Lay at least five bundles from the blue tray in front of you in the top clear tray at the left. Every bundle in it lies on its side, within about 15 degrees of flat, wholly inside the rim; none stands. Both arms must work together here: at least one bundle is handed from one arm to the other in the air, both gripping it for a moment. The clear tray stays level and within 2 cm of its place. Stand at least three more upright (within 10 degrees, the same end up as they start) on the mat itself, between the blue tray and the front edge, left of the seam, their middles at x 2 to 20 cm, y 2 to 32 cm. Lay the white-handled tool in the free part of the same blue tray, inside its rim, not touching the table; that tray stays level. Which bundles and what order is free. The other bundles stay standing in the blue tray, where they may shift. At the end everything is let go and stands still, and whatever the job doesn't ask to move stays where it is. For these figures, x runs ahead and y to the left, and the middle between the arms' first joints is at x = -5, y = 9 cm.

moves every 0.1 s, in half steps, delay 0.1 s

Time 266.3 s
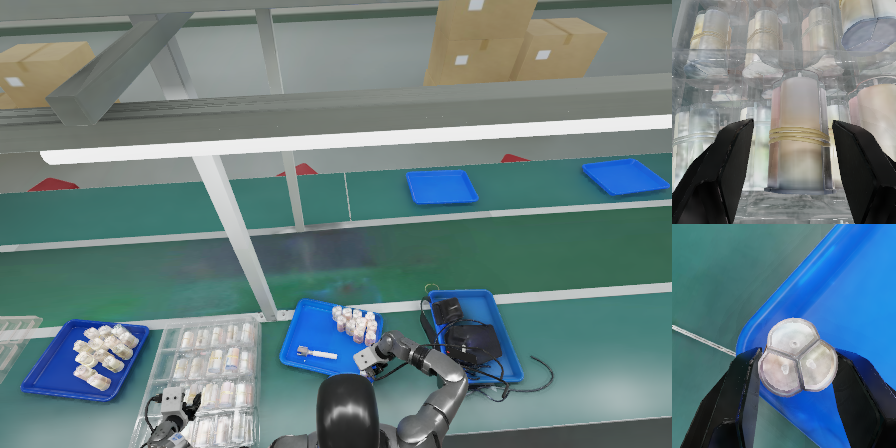C548 R519763328456587476452500588035e570705308 L387750308495564576600499507043e430717252

R486402488498500501490 L510432486500498498528
R475376484499504504490 L516410483502500499528
R436420452497504503490 L518416484503500497516
R401476423495504503490 L519430488
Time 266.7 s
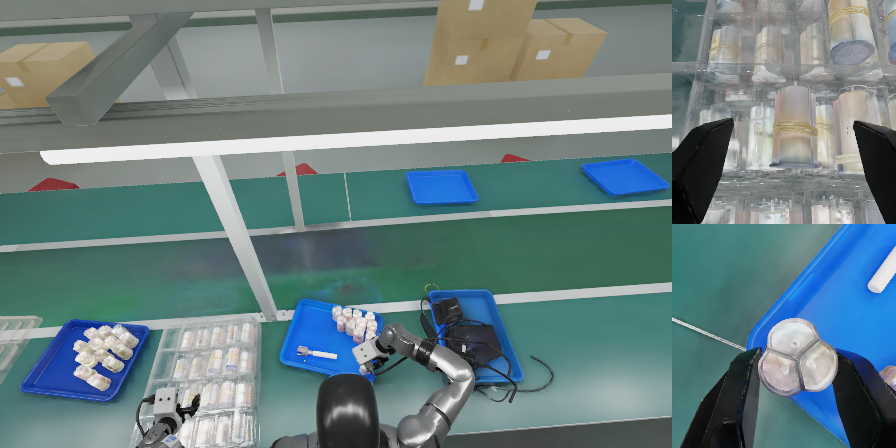C548 R515746327456587479455499589035e568701309 L389738305494566575600500508070e430713249

R383518404496504501490e432550543 L512462493
R388524409498508500490e410566542 L507484496
R400538420500510498490
R412552429503510497490
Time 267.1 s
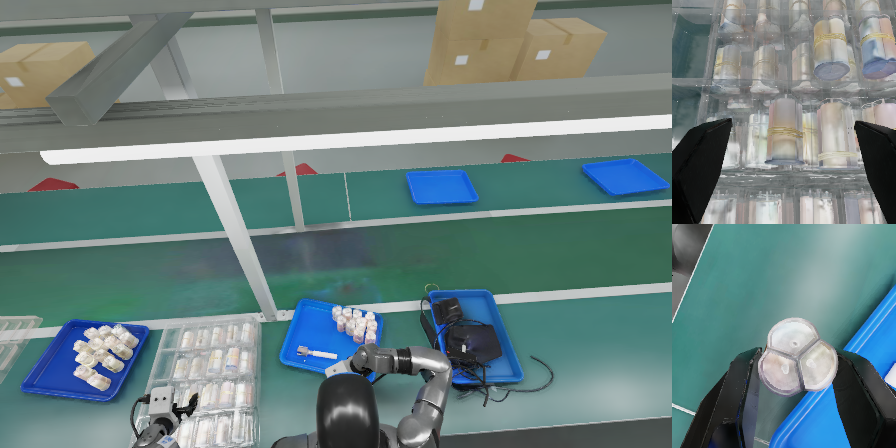C548 R493751310454586477456501590035e557708314 L390732304495565576600499507070e430710247

R448566452503508497490 L501504496
R480576473501506496490 L501504496
R500564492
R494546492
